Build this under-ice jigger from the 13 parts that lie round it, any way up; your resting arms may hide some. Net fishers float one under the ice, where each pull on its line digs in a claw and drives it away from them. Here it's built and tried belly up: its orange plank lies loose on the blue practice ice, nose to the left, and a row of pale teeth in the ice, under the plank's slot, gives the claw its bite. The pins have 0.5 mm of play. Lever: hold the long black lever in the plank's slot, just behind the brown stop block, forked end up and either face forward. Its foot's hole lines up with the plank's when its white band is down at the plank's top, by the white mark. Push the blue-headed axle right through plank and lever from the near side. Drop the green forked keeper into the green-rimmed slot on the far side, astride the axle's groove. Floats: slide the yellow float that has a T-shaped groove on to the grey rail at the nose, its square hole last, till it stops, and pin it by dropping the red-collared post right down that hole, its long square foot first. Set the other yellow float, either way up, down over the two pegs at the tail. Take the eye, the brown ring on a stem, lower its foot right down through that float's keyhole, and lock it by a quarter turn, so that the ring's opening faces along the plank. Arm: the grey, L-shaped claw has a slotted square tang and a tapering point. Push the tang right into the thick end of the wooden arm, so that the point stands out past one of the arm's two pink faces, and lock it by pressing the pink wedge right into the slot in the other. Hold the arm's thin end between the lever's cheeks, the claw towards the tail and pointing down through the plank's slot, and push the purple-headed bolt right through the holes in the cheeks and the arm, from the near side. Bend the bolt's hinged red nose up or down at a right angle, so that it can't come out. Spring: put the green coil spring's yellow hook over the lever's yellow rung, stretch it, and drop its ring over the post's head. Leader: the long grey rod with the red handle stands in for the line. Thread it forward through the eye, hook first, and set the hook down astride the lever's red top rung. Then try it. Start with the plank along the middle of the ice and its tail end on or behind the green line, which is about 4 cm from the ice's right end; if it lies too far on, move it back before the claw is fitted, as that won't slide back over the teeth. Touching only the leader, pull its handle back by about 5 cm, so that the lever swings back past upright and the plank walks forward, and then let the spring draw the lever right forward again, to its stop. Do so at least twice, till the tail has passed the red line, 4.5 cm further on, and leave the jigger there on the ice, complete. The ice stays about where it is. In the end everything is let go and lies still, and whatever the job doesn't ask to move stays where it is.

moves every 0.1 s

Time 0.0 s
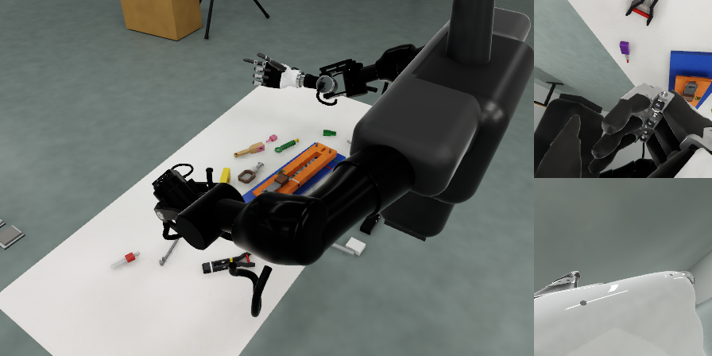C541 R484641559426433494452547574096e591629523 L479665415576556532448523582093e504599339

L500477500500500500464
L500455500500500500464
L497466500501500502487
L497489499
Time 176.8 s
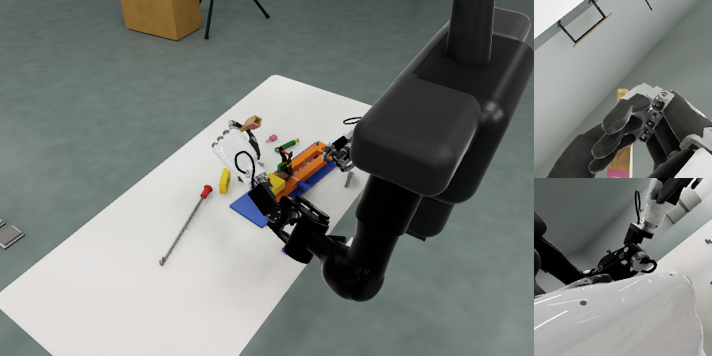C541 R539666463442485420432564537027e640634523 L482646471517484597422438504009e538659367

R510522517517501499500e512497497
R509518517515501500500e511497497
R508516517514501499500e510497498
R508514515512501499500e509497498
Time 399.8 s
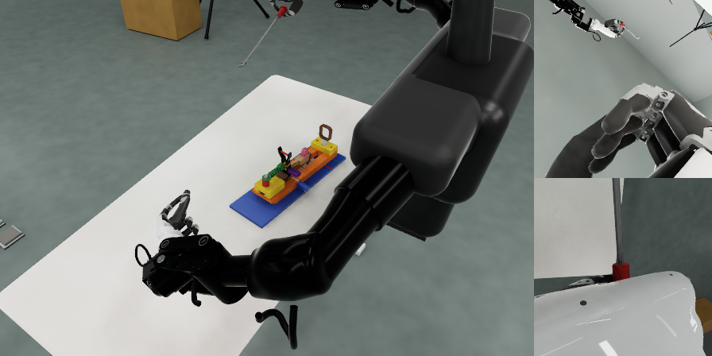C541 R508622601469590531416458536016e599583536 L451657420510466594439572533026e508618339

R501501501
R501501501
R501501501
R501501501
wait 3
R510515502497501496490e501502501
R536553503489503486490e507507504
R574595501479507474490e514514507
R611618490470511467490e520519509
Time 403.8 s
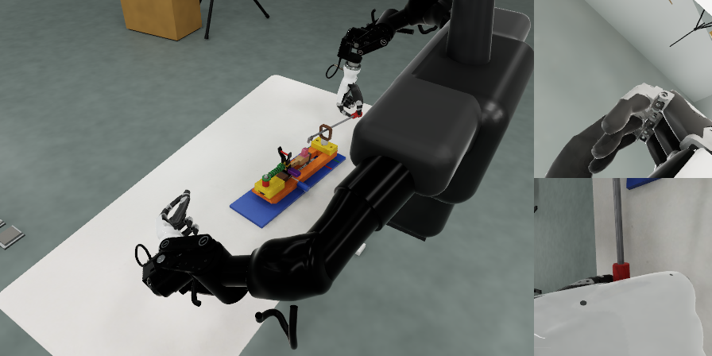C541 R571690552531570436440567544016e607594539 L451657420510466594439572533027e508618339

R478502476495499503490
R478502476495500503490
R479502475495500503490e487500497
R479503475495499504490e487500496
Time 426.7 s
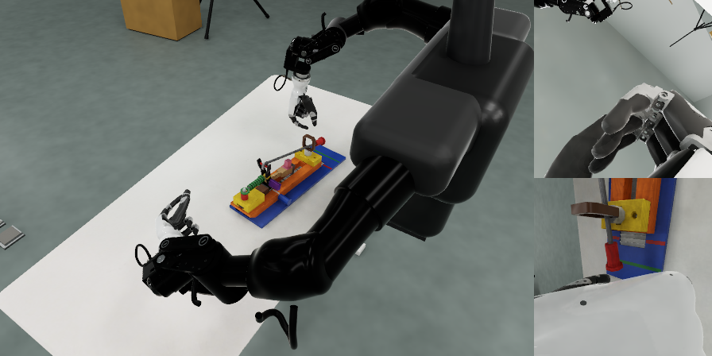C541 R531684528541577452438563546030e572590518 L451657420510466594439572533028e508618339

hold
hold
hold
hold
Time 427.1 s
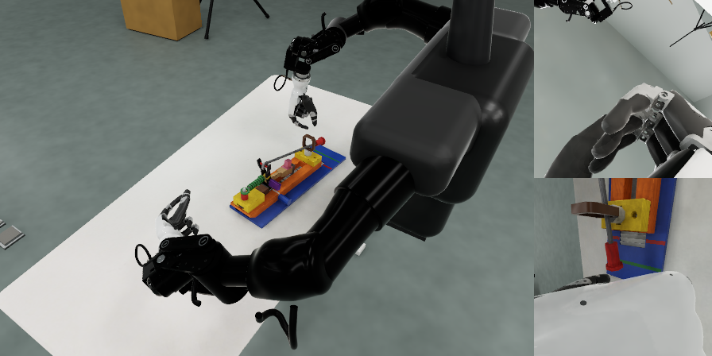C541 R531684528541577452438563546030e572590519 L451657420510466594439572533028e508618339

hold
hold
hold
hold
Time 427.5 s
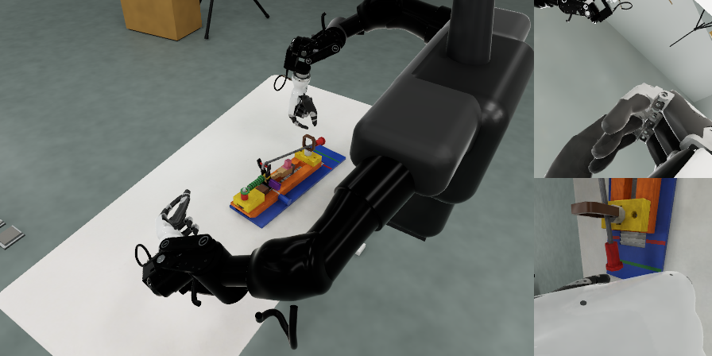C541 R531684528541577452438563546030e572590519 L451657420510466594439572533028e508618339

done
